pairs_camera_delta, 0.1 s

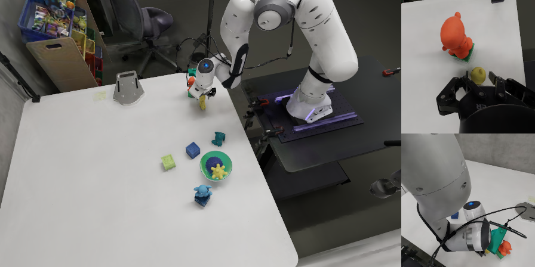R 12 -210 1309, -3 25 97, 100 -8 5, 64. Camera 1040, 0 -54 -84

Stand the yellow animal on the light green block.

position x=+0 y=-1 z=-1 rotation rx=+0.0 ry=-0.1 rz=+0.0 grip=+1
